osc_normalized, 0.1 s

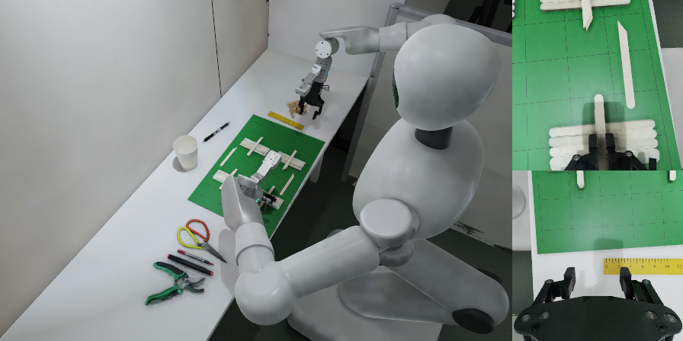R 432 -292 87, 0 34 -94, 100 -1 0, 49. L 393 83 25, 1 -58 -82, -100 -3 0, 8. Camera 35 721 1131, 32 -51 -80, -85 -53 0

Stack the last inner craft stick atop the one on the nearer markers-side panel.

[0.000, 0.000, 0.000, 0.000, 0.000, 0.000, -0.41, -0.001, 0.005, -0.001, 0.006, -0.010, -0.001, 0.47]
